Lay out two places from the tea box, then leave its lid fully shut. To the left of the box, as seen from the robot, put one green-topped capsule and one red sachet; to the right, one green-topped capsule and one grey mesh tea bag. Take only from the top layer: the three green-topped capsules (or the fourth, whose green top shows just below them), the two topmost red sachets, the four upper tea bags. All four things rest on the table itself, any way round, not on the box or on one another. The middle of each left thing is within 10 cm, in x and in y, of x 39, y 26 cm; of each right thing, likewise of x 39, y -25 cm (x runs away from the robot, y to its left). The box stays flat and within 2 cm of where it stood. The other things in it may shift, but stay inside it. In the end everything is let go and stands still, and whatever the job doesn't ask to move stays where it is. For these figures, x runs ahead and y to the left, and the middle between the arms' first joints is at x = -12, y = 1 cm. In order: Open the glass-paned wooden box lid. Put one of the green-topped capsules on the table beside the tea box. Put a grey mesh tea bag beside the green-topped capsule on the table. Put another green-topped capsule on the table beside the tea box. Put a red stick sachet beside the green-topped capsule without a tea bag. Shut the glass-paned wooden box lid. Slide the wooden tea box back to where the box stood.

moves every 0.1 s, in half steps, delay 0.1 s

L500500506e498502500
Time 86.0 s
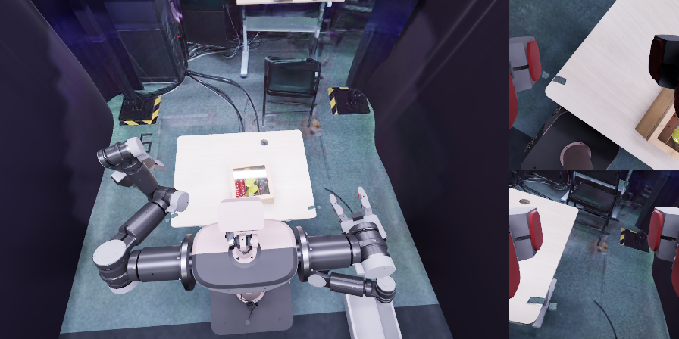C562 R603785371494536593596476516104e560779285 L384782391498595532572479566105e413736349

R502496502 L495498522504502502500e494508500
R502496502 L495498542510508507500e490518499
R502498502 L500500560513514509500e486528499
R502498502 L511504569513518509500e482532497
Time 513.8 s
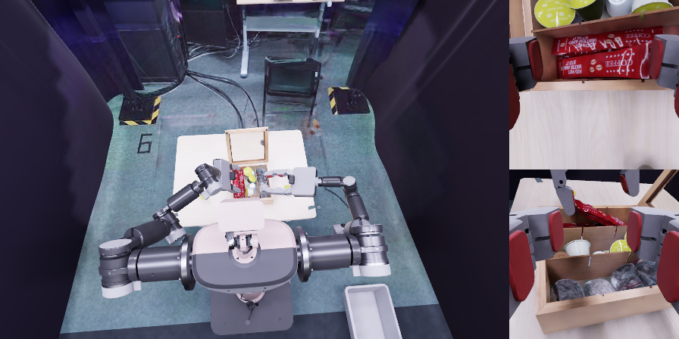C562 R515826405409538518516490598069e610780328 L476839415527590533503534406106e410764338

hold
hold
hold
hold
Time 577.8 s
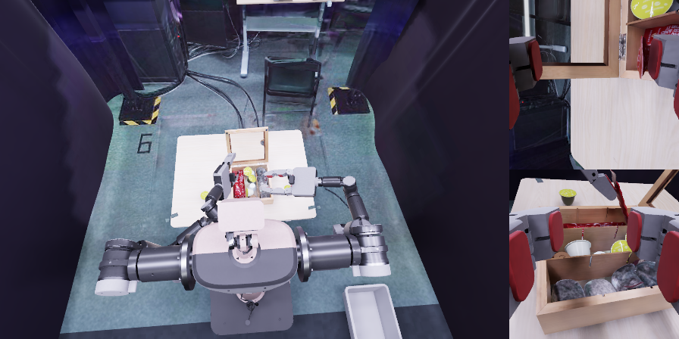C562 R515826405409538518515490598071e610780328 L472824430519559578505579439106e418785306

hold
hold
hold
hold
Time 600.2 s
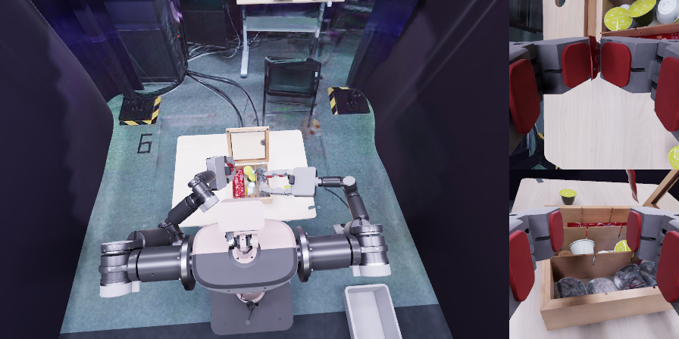C562 R515826405409538518515490598069e610780328 L471813421526577558507559419007e414773330

hold
hold
hold
hold
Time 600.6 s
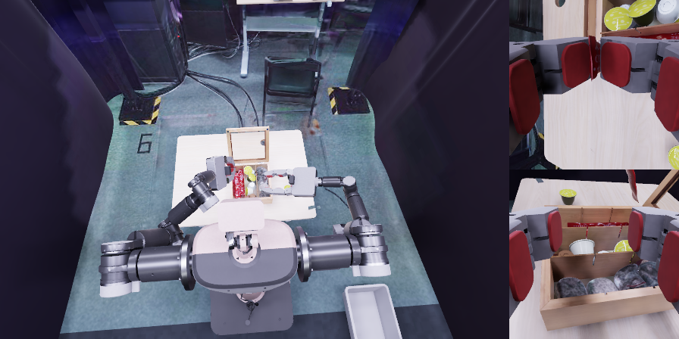C562 R515826405409538518515490598070e610780328 L471813421526577558507559419007e414773330

hold
hold
hold
hold
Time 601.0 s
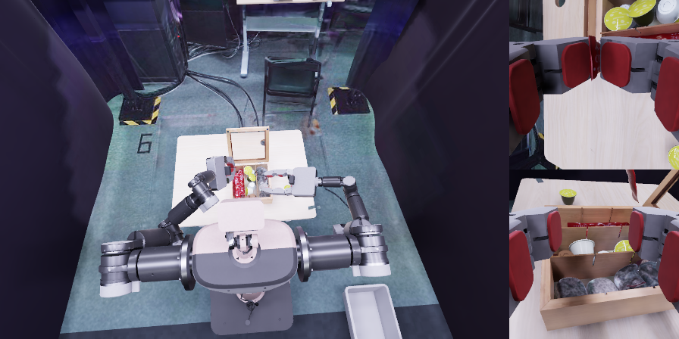C562 R515826405409538518515490598070e610780328 L471813421526577558507559419007e414773330

hold
hold
hold
hold
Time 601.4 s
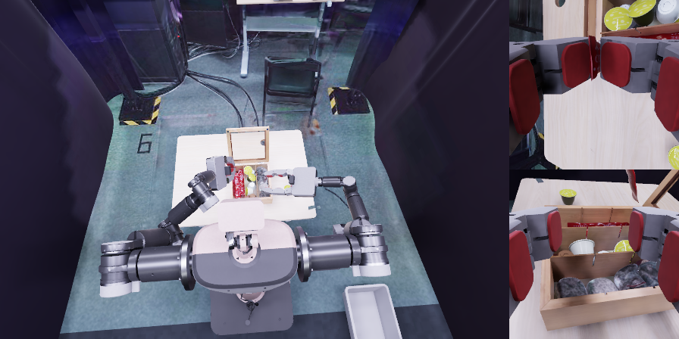C562 R515826405409538518515490598069e610780328 L471813421526577558507559419007e414773330

hold
hold
hold
hold
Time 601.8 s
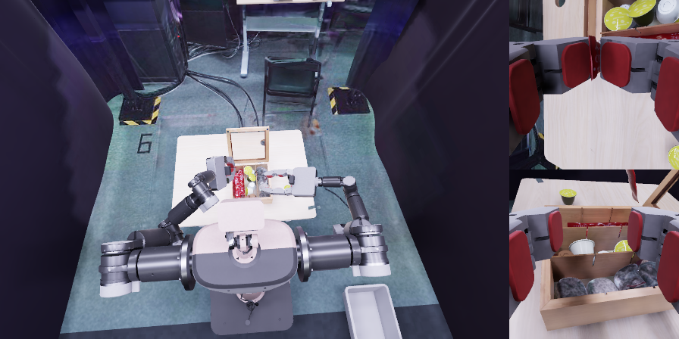C562 R515826405409538518515490598068e610780328 L471813421526577558507559419007e414773330

hold
hold
hold
hold
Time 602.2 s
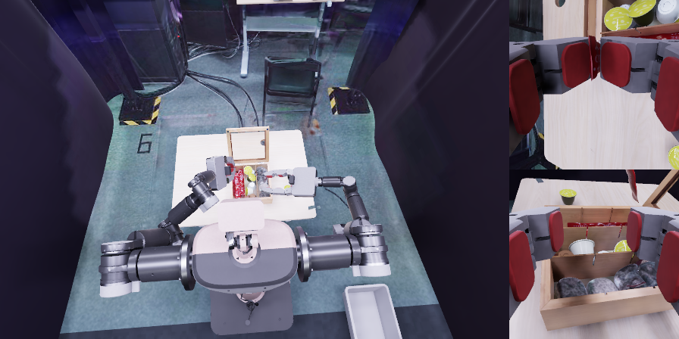C562 R515826405409538518515490598068e610780328 L471813421526577558507559419007e414773330

hold
hold
hold
hold
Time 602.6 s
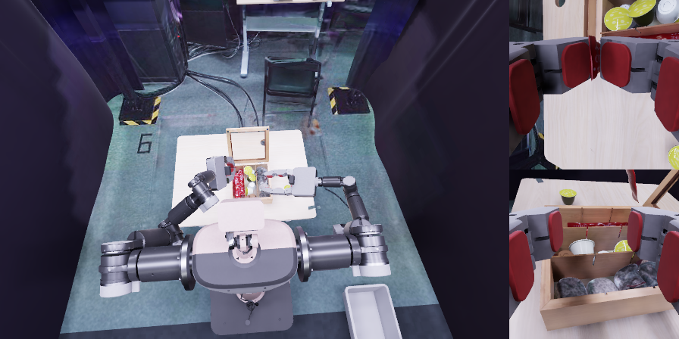C562 R515826405409538518515490598070e610780328 L471813421526577558507559419007e414773330

hold
hold
hold
hold
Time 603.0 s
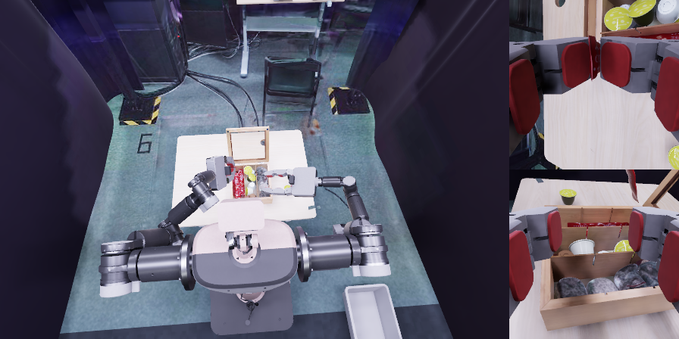C562 R515826405409538518515490598070e610780328 L471813421526577558507559419007e414773330

hold
hold
hold
hold
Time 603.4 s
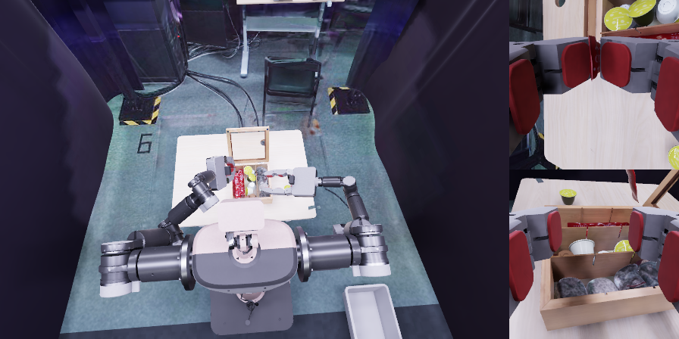C562 R515826405409538518515490598069e610780328 L471813421526577558507559419006e414773330

hold
hold
hold
hold
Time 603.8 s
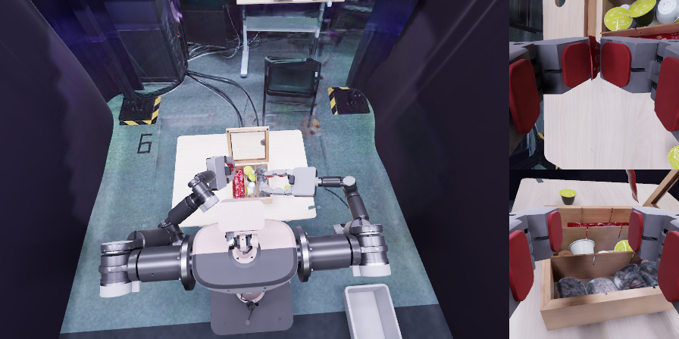C562 R515826405409538518515490598067e610780328 L471813421526577558507559419006e414773330

hold
hold
hold
hold
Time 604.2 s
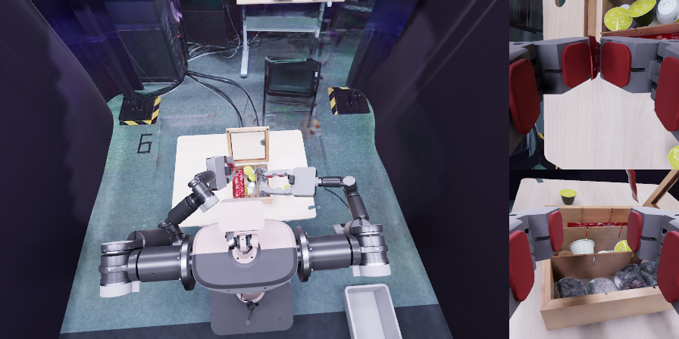C562 R515826405409538518515490598069e610780328 L471813421526577558507559419006e414773330

hold
hold
hold
hold
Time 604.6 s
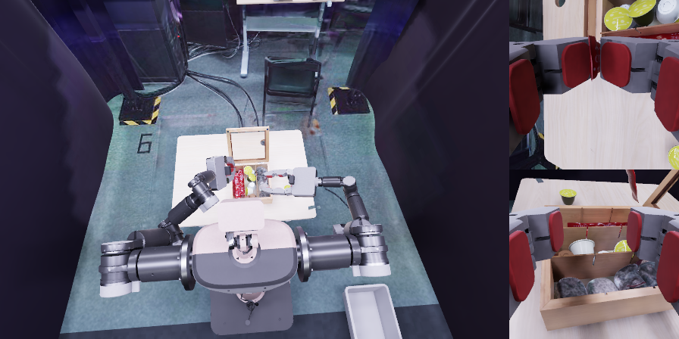C562 R515826405409538518515490598071e610780328 L471813421526577558507559419006e414773330

hold
hold
hold
hold
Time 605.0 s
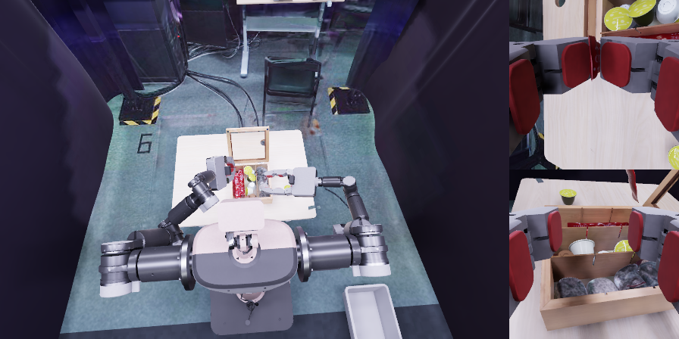C562 R515826405409538518515490598070e610780328 L471813421526577558507559419006e414773330

hold
hold
hold
hold
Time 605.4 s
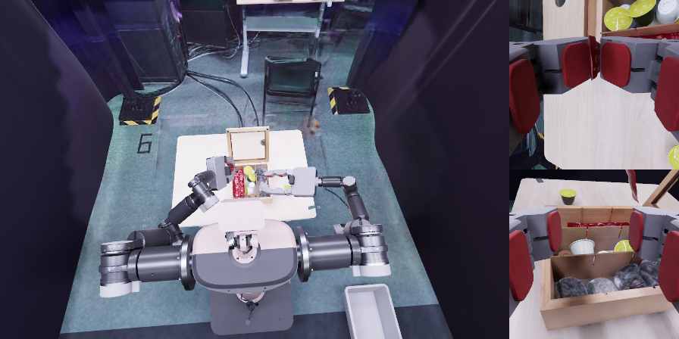C562 R515826405409538518515490598070e610780328 L471813421526577558507559419006e414773330

hold
hold
hold
hold
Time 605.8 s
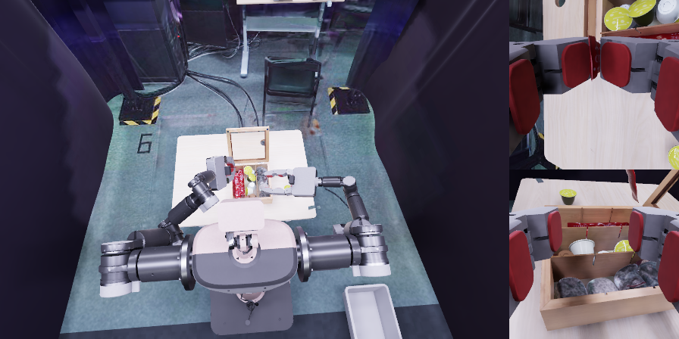C562 R515826405409538518515490598069e610780328 L471813421526577558507559419006e414773330

hold
hold
hold
hold
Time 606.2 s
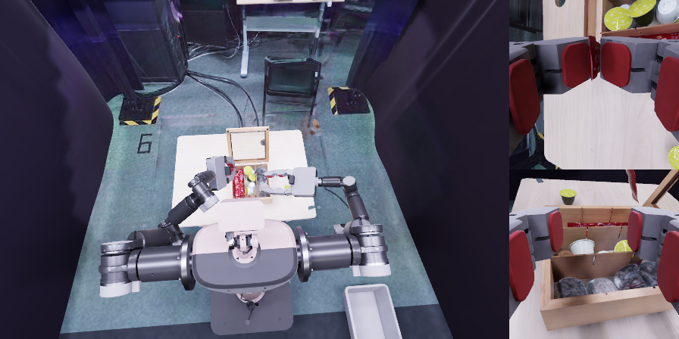C562 R515826405409538518515490598068e610780328 L471813421526577558507559419006e414773330

hold
hold
hold
hold
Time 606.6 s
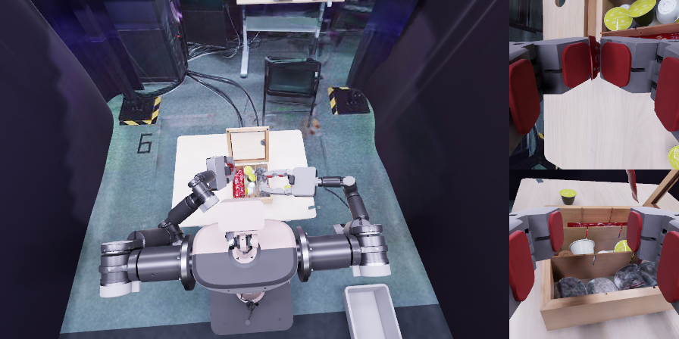C562 R515826405409538518515490598068e610780328 L471813421526577558507559419006e414773330

hold
hold
hold
hold
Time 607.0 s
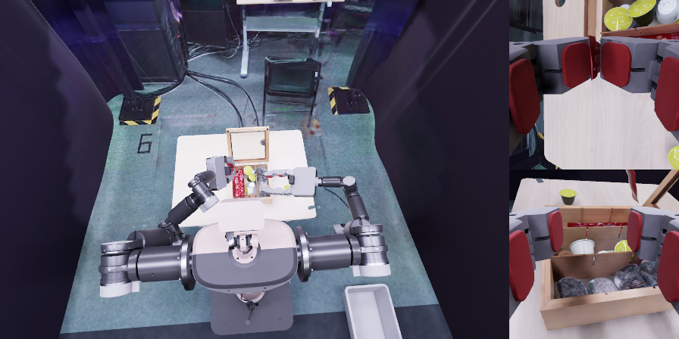C562 R515826405409538518515490598069e610780328 L471813421526577558507559419006e414773330

hold
hold
hold
hold
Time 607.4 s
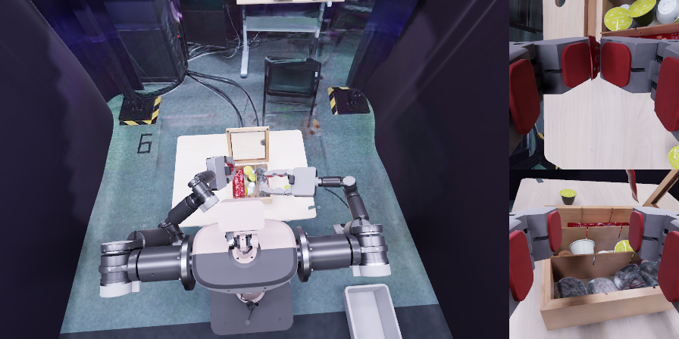C562 R515826405409538518515490598070e610780328 L471813421526577558507559419006e414773330

hold
hold
hold
hold
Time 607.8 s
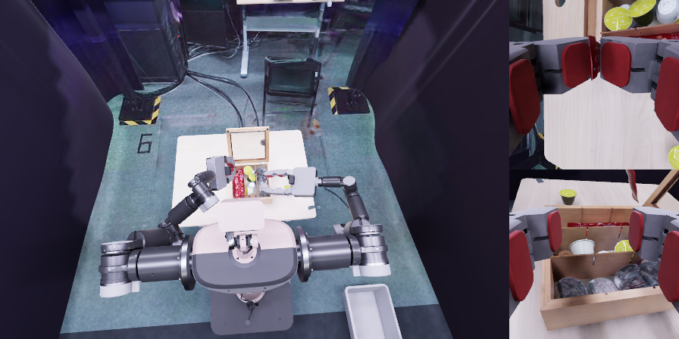C562 R515826405409538518515490598069e610780328 L471813421526577558507559419006e414773330

hold
hold
hold
hold
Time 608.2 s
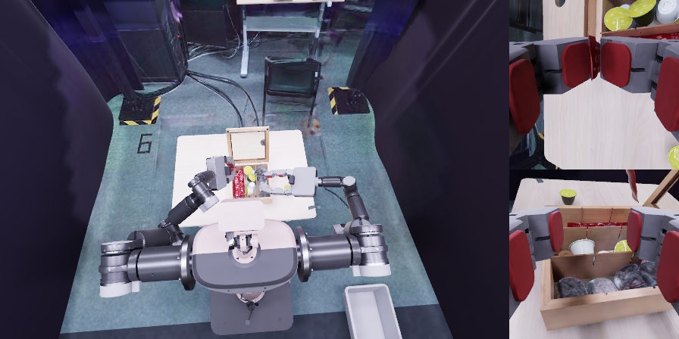C562 R515826405409538518515490598068e610780328 L471813421526577558507559419006e414773330

hold
hold
hold
hold
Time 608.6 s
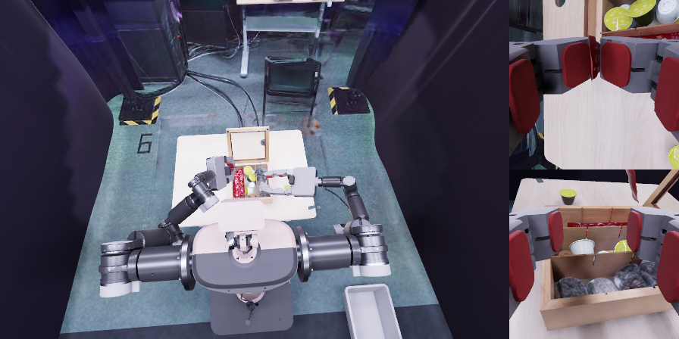C562 R515826405409538518515490598069e610780328 L471813421526577558507559419006e414773330

hold
hold
hold
hold
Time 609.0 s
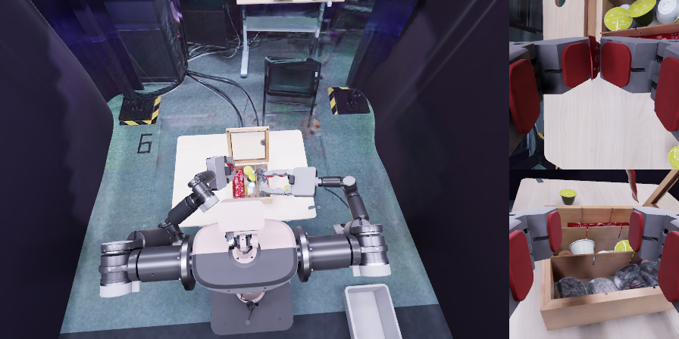C562 R515826405409538518515490598070e610780328 L471813421526577558507559419006e414773330

hold
hold
hold
hold
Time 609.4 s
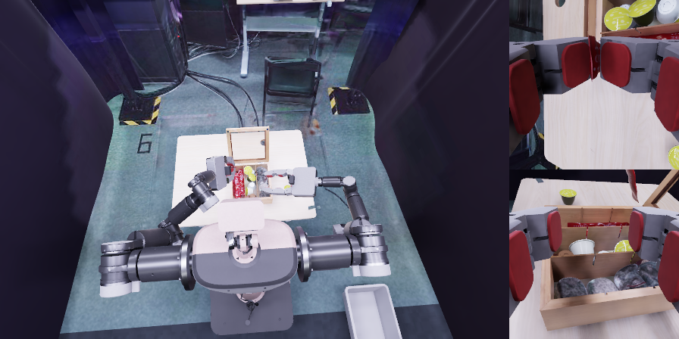C562 R515826405409538518515490598069e610780328 L471813421526577558507559419006e414773330

hold
hold
hold
hold
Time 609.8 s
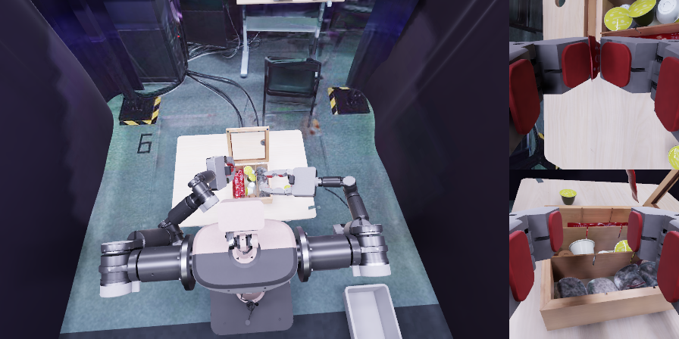C562 R515826405409538518515490598068e610780328 L471813421526577558507559419006e414773330

hold
hold
hold
hold
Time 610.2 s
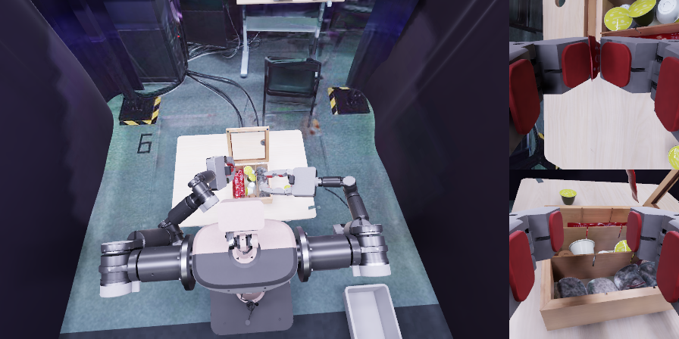C562 R515826405409538518515490598069e610780328 L471813421526577558507559419006e414773330

hold
hold
hold
hold
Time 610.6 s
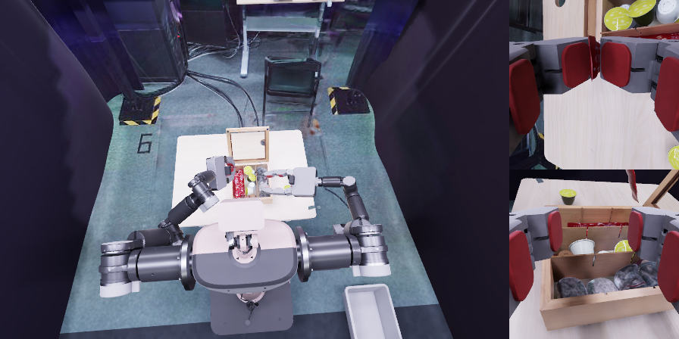C562 R515826405409538518515490598070e610780328 L471813421526577558507559419006e414773330

hold
hold
hold
hold
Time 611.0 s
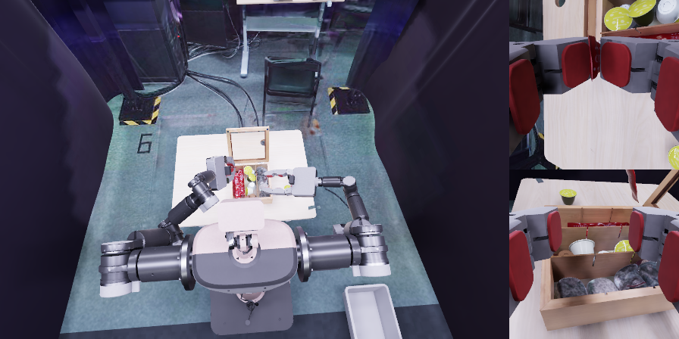C562 R515826405409538518515490598070e610780328 L471813421526577558507559419006e414773330

hold
hold
hold
hold
